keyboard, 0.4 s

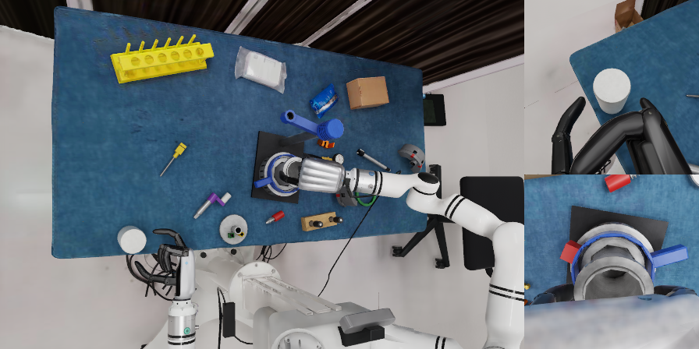R 493 847 67, 0 100 1, -100 0 -4, 81, tips -15 81 135, -27 149 148, -26 72 85, -38 80 64, -56 81 57. L 113 855 -113, -62 70 35, 49 0 87, 68, tips 29 85 125, 48 146 139, 41 79 83, 54 82 67, 68 86 54. Camera 967, 42 91 6, 91 -42 0

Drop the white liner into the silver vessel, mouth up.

R> f4 s2 x46 L> z7
